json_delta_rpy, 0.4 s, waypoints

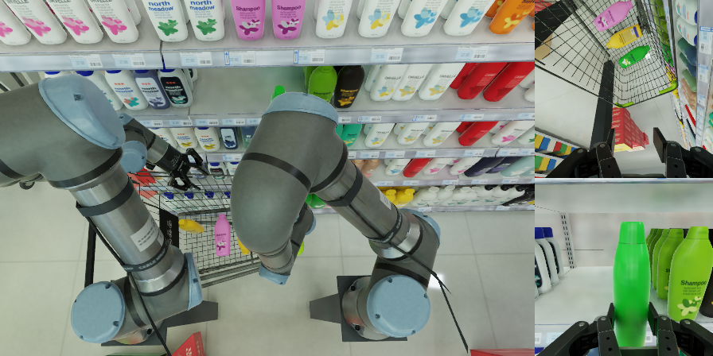R 511 -79 108, 98 0 -21, 0 -100 0, 45. L 398 176 -85, -25 -60 -76, 91 -41 2, 53. Camera -4 -48 948, 37 1 -93, -2 -100 -1

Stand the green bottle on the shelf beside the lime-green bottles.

{"right": {"position": {"x": 17.7, "y": -3.1, "z": -0.2}, "rotation": {"roll": -0.1, "pitch": 0.0, "yaw": -4.0}, "grip": 0.06}, "left": {"position": {"x": -4.6, "y": -8.9, "z": -14.9}, "rotation": {"roll": 1.0, "pitch": 1.5, "yaw": 3.7}, "grip": 1.00}}
